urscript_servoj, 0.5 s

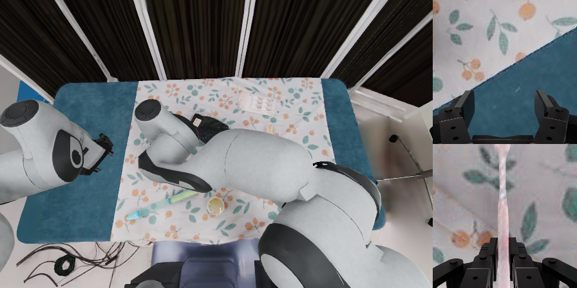R joints 20 42 24 -96 -21 132 8, 514 193 66, -1 0 -100, 0 -100 0, 10. L joints 12 -3 6 -141 0 138 95, 453 396 175, 1 0 -100, -84 54 0, 53. Camera 242 34 859, 36 -2 -93, -2 -100 2
servoj([0.3475, 0.7272, 0.4225, -1.6669, -0.3689, 2.3086, 0.1420]) # right
rq_move(225) # right
servoj([0.2147, -0.0443, 0.0979, -2.4541, 0.0079, 2.4133, 1.6628]) # left
rq_move(95) # left

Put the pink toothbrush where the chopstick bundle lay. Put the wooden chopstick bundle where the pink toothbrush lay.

servoj([0.3743, 0.8072, 0.3872, -1.6451, -0.4011, 2.3701, 0.1599]) # right
rq_move(255) # right
servoj([0.2127, -0.0461, 0.0982, -2.4561, 0.0072, 2.4107, 1.6614]) # left
rq_move(93) # left
